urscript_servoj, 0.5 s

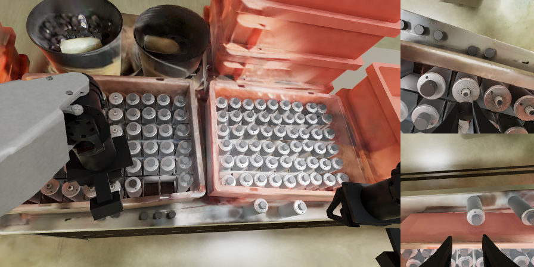R joints -58 -66 85 121 26 24 76, 397 -233 177, -7 1 -100, 16 99 0, 31. L joints 62 50 -87 -91 -17 -36 77, 523 212 116, -22 -5 -98, -21 98 0, 13. Camera 392 141 602, 40 -24 -88, -14 -97 20
servoj([-1.0193, -1.1581, 1.4870, 2.1065, 0.4595, 0.4209, 1.3288]) # right
rq_move(167) # right
servoj([1.0747, 0.8677, -1.5122, -1.5881, -0.2908, -0.6311, 1.3377]) # left
rq_move(217) # left

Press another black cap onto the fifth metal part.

rq_move(164) # right
servoj([1.0671, 0.8610, -1.5157, -1.5813, -0.2977, -0.6339, 1.3318]) # left
rq_move(236) # left
